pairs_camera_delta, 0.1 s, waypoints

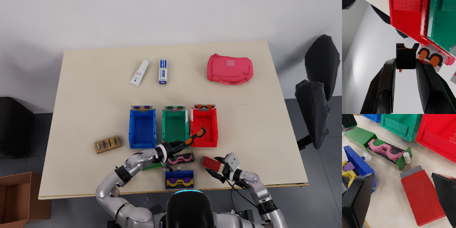R 173 210 944, -77 -25 59, 61 -55 56, 65. L 47 127 944, 85 -25 46, -52 -49 70, 21. Camera 1035, 0 -41 -91

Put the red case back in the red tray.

R: position x=+20 y=+6 z=+14 rotation rx=+0.8 ry=+8.6 rz=-13.7 grip=+1 | L: position x=+0 y=+0 z=+0 rotation rx=-0.5 ry=+0.2 rz=+0.1 grip=-21
